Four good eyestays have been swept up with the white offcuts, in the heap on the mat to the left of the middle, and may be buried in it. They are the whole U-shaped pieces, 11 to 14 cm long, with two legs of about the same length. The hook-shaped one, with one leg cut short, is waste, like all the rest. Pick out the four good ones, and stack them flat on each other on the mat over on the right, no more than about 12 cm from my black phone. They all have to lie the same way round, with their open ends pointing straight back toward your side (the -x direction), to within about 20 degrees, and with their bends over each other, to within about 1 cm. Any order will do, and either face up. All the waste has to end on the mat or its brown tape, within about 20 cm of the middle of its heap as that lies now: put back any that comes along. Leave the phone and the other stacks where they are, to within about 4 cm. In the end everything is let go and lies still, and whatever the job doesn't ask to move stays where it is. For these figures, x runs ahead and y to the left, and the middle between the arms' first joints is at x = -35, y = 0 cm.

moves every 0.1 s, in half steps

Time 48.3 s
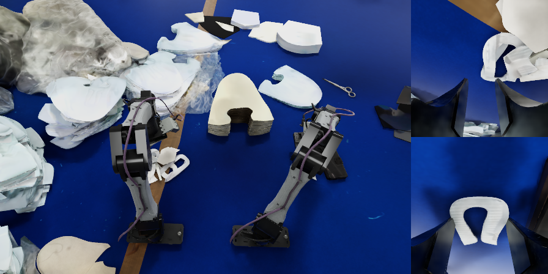C557 R604740374500600500600500495068 L434727388498600505538505408036

hold
hold
hold
hold
hold
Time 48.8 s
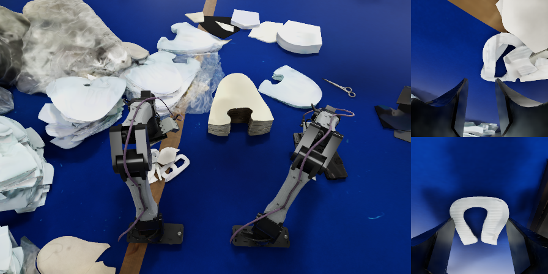C557 R604740374500600500600500495068 L434727388498600505538505408036

hold
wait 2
R500498502500500500514 L506516498496504500500
R500498502500500500513 L514532499490506497500
R500498502500500500511 L512544499492506499500
R500500502 L510550501494504500500
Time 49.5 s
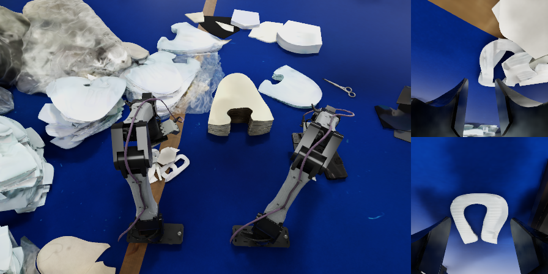C557 R604740374500600500600500495079 L435731388499600500538500407036

R498470500 L510532503
R498440498 L508522505
R495418490506500500500 L506516502
R493402484514500499500 L506516500
R488414467522498499508 L506516498
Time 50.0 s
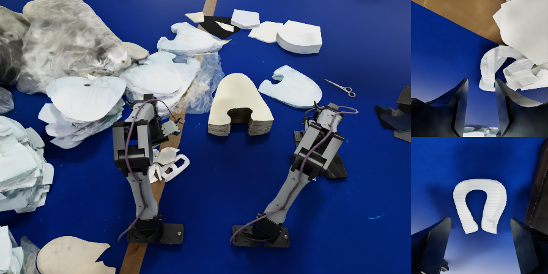C557 R604733373500600502600500495080 L435733388499600500537500407036

R481436457526498498508 L504512498
R477448452528496500505 L502508500
R482448465534496498500
R491440483534494494500
R496434494533496492500
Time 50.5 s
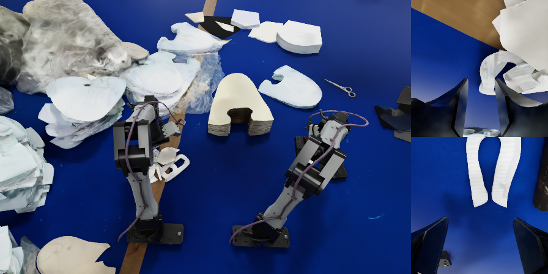C557 R599724361499599514600502495086 L436735388499600501536501407036

R499450508524494494500
R499470510516496497500
R499484510510496499500
R499488508510498497500
R501488508508498497500
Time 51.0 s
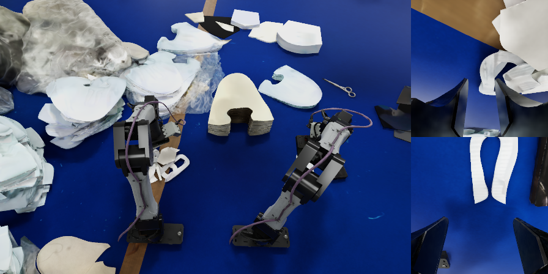C557 R599721361499598519600502497086 L436735388499600501536501407036

R501486508508500497500
R503482510508500497500
R503484508506500496500
R504490506
R504496504
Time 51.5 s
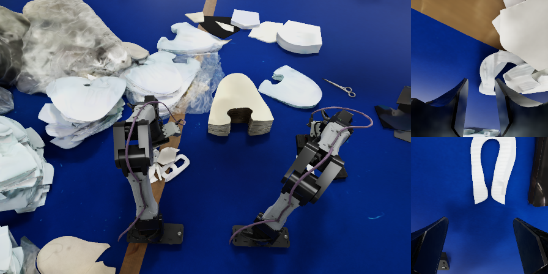C557 R599720362500598522600501497086 L436735388499600501536501407036

R502498502
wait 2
L498506498
L498512496
L498518498
L498522502
L497524508
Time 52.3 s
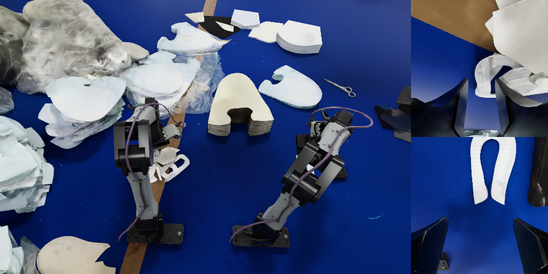C557 R599720362500597522600501497086 L436737387499600499536499407036

L497526510
L497518510
L497510512
L497504510
L497504510
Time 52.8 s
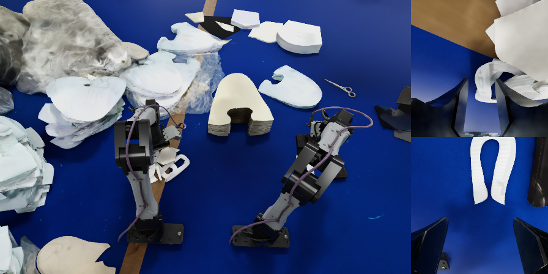C557 R599720362500597522600501497086 L436739387499600499536499407036

L497504508
L497504508
L498504506
L498502504
L498502504
L500502504
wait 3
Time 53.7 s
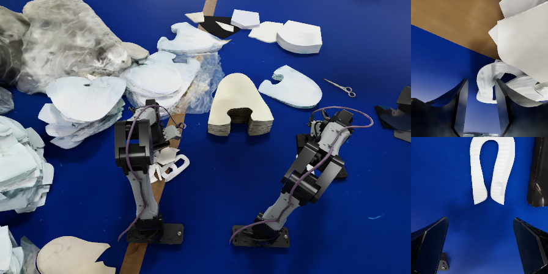C557 R599719362500597523600501497086 L436740387499600500536500407036

L500502502500500498463
L500502502500500498463
L500502506502500498480
L502502506502500498481
L502502506502500498481
L502502506
L497486508515500509490
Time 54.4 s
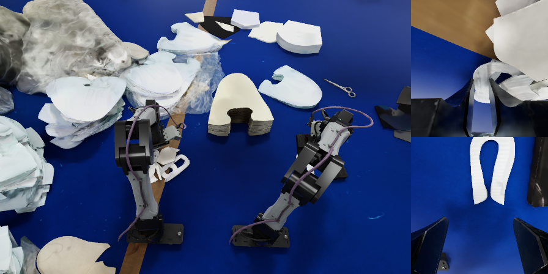C557 R599719362500597523600501497086 L436740387499600499536499407019

L495470510529500518490
L491458509540500529490
L487446513548498533490
L485438515552496537490
L483432515556492538490
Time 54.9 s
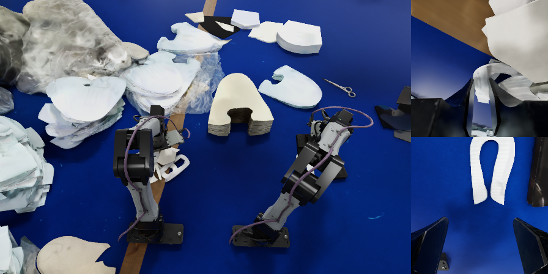C557 R599719362500597523600501497086 L436737386486597519530522407019

L483430515558492540490
L483426515560490538490
L481424519562490538490
L481422521564488538490
L472424536554488530490
